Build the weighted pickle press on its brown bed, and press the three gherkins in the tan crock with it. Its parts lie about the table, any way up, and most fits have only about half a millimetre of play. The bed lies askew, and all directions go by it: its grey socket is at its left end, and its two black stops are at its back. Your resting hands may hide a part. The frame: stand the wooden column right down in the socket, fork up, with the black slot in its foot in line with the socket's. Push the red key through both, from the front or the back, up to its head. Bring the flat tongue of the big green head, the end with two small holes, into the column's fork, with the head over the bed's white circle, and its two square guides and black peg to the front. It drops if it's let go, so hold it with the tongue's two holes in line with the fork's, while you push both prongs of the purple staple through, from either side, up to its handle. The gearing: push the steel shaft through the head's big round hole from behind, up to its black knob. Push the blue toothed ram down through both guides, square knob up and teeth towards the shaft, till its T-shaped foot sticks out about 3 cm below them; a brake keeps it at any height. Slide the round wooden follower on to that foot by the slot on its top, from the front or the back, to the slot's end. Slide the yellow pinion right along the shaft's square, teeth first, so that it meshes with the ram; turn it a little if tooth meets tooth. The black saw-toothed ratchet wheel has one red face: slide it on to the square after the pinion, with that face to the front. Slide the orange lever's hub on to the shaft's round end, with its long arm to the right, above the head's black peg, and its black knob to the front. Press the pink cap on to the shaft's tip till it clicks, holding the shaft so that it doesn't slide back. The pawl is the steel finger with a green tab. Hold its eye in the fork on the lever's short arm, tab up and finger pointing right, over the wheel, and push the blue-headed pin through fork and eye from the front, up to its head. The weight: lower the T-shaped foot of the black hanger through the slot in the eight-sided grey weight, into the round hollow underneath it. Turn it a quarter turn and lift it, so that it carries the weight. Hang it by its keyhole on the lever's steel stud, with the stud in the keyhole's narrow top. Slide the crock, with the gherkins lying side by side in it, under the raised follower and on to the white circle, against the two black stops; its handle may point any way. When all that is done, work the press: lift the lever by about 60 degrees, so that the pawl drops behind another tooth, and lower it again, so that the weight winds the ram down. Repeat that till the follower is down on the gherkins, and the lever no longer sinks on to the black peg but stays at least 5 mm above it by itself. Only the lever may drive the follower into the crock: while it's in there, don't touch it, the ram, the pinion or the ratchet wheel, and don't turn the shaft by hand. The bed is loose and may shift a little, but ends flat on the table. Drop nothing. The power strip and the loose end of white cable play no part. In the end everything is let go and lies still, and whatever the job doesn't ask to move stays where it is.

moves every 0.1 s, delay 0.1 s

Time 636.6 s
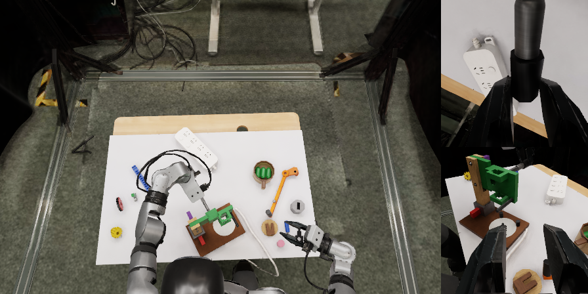C568 R547745282413524543544500590031e569712227 L473762327511597521415520452022e451713276

L507491505503501497490
L506491505503501498490
L506490505503500498490
L505491505
